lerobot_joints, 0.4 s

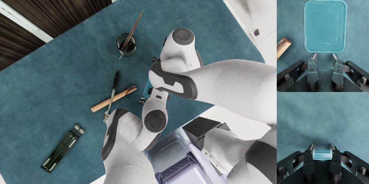R joints 8 17 -5 -142 20 152 -9, 444 -216 19, -11 13 -99, -78 -62 0, 40. L joints -24 19 -14 -147 30 175 -60, 337 -83 19, 11 -13 -99, -78 -62 -1, 40. Camera 384 -35 900, 4 -2 -100, -54 -84 0
{"right_j1.pos": 7.9, "right_j2.pos": 17.4, "right_j3.pos": -4.8, "right_j4.pos": -141.6, "right_j5.pos": 20.2, "right_j6.pos": 152.1, "right_j7.pos": -8.5, "right_grip.pos": 47, "left_j1.pos": -24.3, "left_j2.pos": 19.0, "left_j3.pos": -14.1, "left_j4.pos": -147.2, "left_j5.pos": 29.8, "left_j6.pos": 174.6, "left_j7.pos": -60.2, "left_grip.pos": 47}

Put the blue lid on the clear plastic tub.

{"right_j1.pos": 9.2, "right_j2.pos": 13.6, "right_j3.pos": -5.3, "right_j4.pos": -143.4, "right_j5.pos": 18.4, "right_j6.pos": 150.1, "right_j7.pos": -5.9, "right_grip.pos": 47, "left_j1.pos": -17.7, "left_j2.pos": 16.8, "left_j3.pos": -21.7, "left_j4.pos": -146.6, "left_j5.pos": 24.3, "left_j6.pos": 170.7, "left_j7.pos": -55.3, "left_grip.pos": 47}
